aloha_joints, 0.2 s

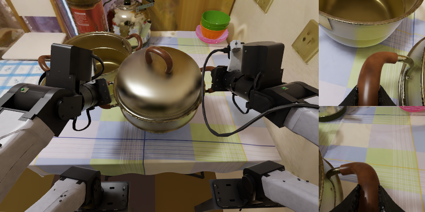R joints 16 54 36 -13 4 11, 318 -154 194, 85 16 -50, 11 -99 -13, 18. L joints -12 46 42 -41 -13 -20, 256 213 183, 72 7 -69, 18 -98 9, 17. Camera -71 39 558, 59 -2 -81, -2 -100 1
[-0.215, 0.802, 0.734, -0.721, -0.223, -0.347, 0.18, 0.273, 0.939, 0.634, -0.220, 0.067, 0.187, 0.19]

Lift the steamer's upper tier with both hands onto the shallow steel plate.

[-0.206, 0.781, 0.569, -0.420, -0.266, -0.314, 0.00, 0.271, 1.006, 0.457, 0.193, 0.028, 0.117, 0.00]
